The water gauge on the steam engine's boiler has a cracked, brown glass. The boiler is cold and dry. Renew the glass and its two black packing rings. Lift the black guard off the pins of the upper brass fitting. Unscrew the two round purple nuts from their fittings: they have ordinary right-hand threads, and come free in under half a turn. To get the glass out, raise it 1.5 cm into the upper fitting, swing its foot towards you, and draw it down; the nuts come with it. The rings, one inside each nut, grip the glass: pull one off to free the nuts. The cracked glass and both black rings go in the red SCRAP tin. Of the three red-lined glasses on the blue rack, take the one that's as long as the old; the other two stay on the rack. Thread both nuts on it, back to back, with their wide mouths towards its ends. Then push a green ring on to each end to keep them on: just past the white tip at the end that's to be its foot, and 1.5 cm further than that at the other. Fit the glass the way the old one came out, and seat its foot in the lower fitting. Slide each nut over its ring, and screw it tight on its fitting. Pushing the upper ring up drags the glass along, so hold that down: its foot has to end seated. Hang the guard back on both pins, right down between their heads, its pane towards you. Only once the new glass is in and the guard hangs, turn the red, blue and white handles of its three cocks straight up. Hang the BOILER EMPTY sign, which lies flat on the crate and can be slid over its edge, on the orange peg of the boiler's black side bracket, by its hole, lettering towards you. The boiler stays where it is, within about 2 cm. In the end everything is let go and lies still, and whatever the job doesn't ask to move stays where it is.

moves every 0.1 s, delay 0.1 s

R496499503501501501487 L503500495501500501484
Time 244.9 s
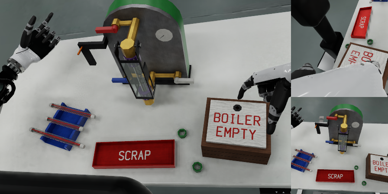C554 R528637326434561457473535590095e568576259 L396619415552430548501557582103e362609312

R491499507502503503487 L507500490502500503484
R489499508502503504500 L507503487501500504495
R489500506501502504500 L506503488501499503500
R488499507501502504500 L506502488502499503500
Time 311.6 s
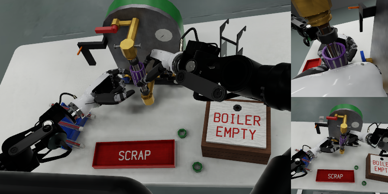C554 R464643365407538499508522597037e546583296 L458646364598478499502502600045e366631291

L506503500501499500500
L505502500
L505501500
L504501500501499500500
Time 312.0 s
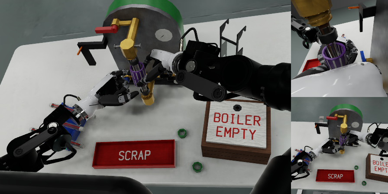C554 R464643365407538499508522597037e546583296 L460648363598478500501501600045e368632291

L504501500
L503501500
L503501500
L503500501
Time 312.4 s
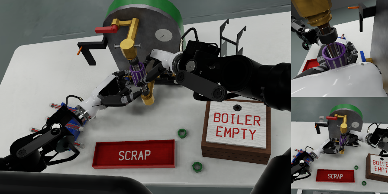C554 R464643365407538499508522597037e546583296 L461648363598478500500501600045e369632291

L504498501
L504498501
L504499500e500497505
L504499500e499497506
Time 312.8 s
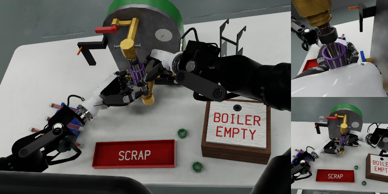C554 R464643365407538499508522597037e546583296 L463648363597478500500501600045e370632291

L503498502
L503498502
L502498501
hold
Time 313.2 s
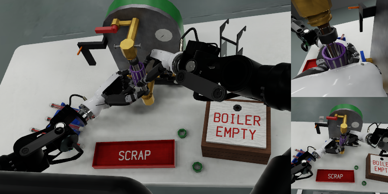C554 R464643365407538499508522597037e546583296 L464647363598478500500500600045e370632292

L500499501500499500460
L500500501500499500460
L501499499500500500490
L500499499500500500490
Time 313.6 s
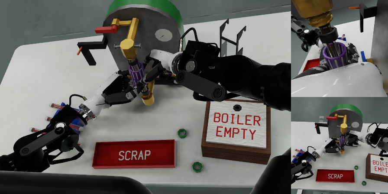C554 R464642364407537499508522597037e546583296 L464647364598478501499501600014e371632292

L500499500500500499490
hold
hold
hold
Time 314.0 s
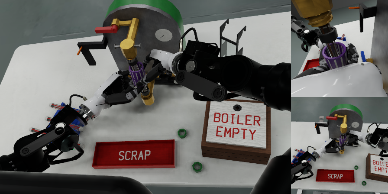C554 R464642364407537499508522597037e546583296 L464647364598478501499501600014e371632292

hold
R500501500500501500526
R500501500500501500526
R500501499499500500513
